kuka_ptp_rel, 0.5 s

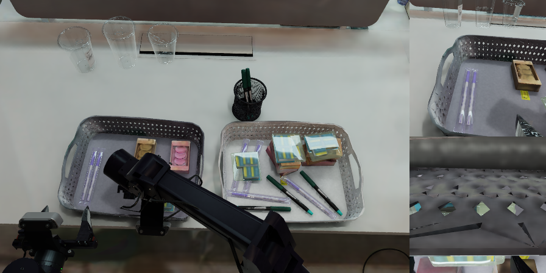R joints 57 145 135 -72 15 -122, 319 114 45, 27 -3 -96, 3 100 -2, 75. L joints 2 3 1 -11 2 -3, 240 304 120, 97 0 -24, 1 -100 6, 88. Camera 16 5 870, 49 0 -87, 3 -100 1

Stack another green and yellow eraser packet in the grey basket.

R: PTP_REL {A1 -9.01, A2 -23.32, A3 -26.61, A4 8.13, A5 0.06, A6 -10.76}
R: GRIP(75.7)
